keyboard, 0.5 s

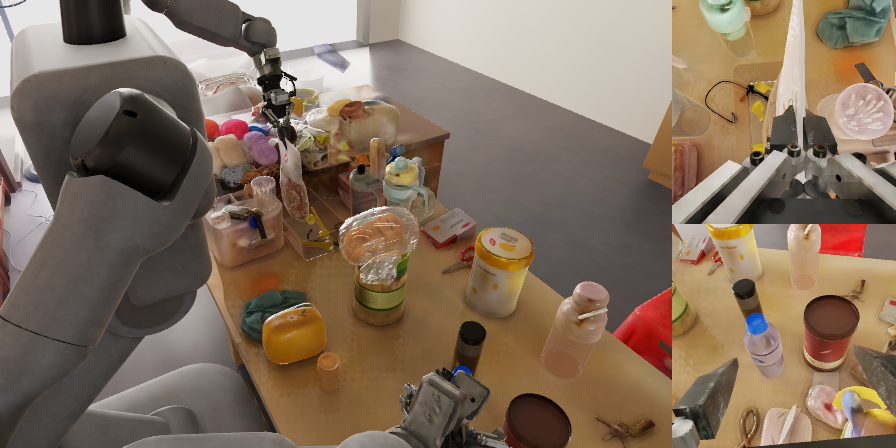R 179 590 367, 50 60 63, 78 0 -62, 88. L -132 587 1145, 25 82 -51, -91 3 -41, 5. Camera 760, 0 59 80, 100 0 0

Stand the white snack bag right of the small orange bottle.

L> d2 r22 s3 x5
